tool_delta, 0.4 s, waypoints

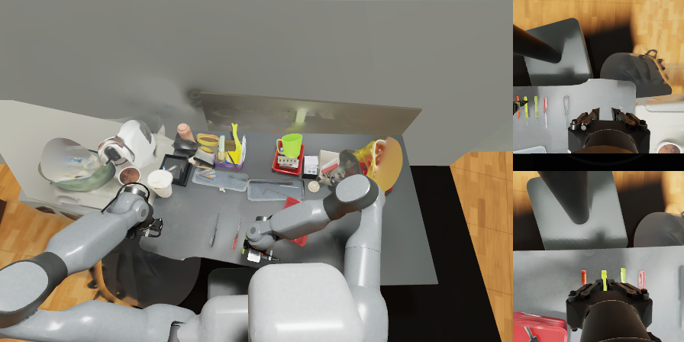R -1 1372 240, -7 100 1, -98 -7 19, 9. L -347 1145 272, 0 100 1, -98 0 19, 28. Camera 1386, 1 92 40, 100 -1 0

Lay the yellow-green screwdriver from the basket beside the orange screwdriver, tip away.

R500500507500500500491 L500500500500500500501
